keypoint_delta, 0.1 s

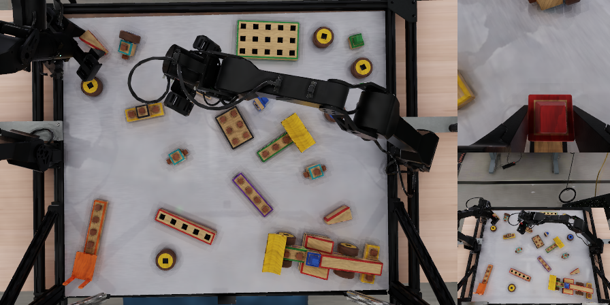R -118 803 193, -51 82 25, 45 1 89, 31. L -348 834 281, 38 87 33, 66 -1 -75, 63. Camera 858, 0 100 0, 100 0 0

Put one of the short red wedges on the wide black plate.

R497501502524507523496507467 L500500500473500530527500469
